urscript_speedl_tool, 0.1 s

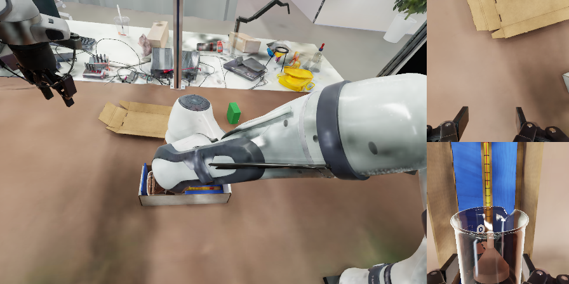R -68 637 349, -19 98 -2, 9 0 -100, 80. L -386 436 478, 0 100 0, 95 0 -32, 64. Camera 717, 10 76 64, 99 -13 0

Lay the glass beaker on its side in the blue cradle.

speedl(in_tool([0.001, 0.003, -0.007, 0.00, 0.00, 0.00]), a=5) # right
rq_move(136) # right
speedl(in_tool([0.000, 0.000, 0.000, 0.00, 0.00, 0.00]), a=5) # left
rq_move(67) # left
